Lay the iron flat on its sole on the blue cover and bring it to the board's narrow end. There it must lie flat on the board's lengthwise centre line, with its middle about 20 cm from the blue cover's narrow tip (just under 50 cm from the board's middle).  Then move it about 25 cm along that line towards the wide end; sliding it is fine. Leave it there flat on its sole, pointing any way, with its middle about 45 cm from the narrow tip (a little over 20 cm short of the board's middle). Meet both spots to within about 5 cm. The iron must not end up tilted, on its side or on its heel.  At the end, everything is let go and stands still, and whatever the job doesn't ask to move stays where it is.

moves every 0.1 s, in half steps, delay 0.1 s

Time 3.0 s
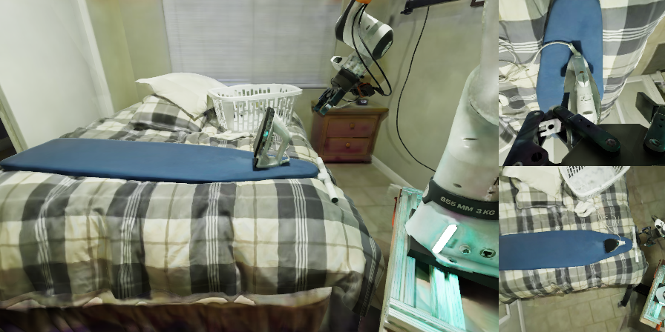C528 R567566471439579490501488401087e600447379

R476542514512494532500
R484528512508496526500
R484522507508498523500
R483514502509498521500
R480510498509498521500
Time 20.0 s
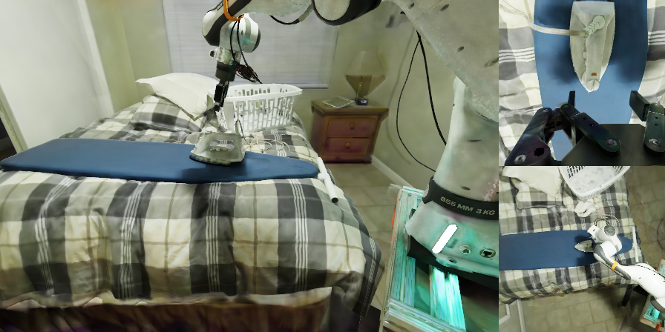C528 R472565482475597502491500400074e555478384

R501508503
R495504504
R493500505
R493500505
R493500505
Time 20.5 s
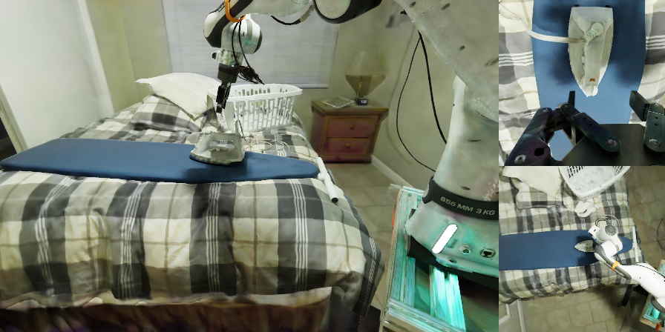C528 R473566481476597501492499400074e555477383

R494500506
R494500506
R494500506
R494500506
R494500506
R495502504
R497502505
R498504503
R498504503
R498504503
R498504503
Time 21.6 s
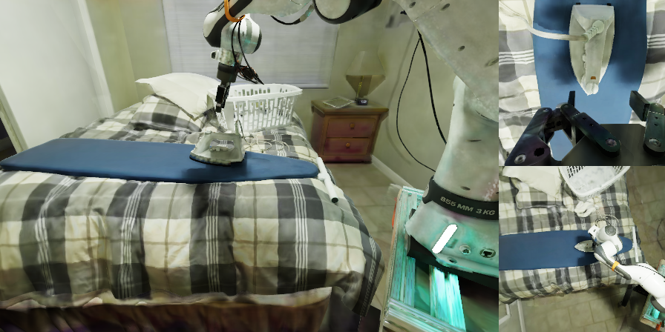C528 R472566481475597502492500400074e555477383

hold
hold
hold
hold
hold
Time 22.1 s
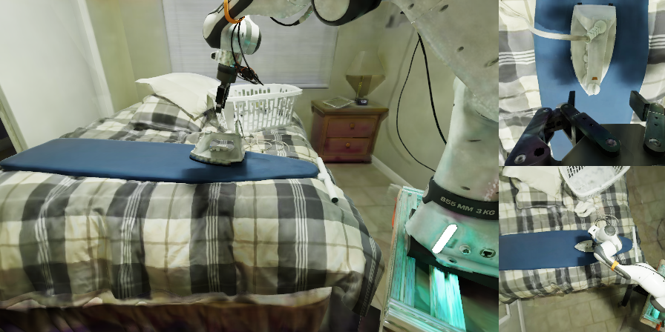C528 R472566482476597502492500400074e555478384

hold
hold
hold
hold
hold
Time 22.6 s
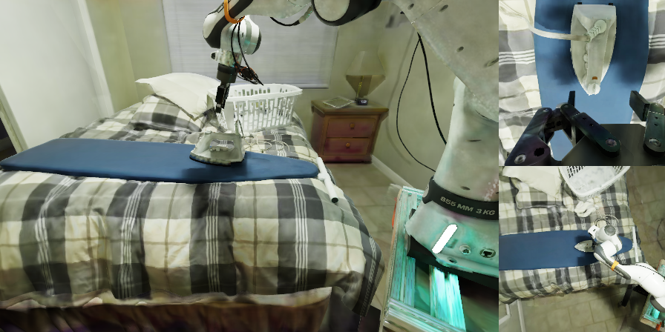C528 R472566482475597502492500400074e555478384

done
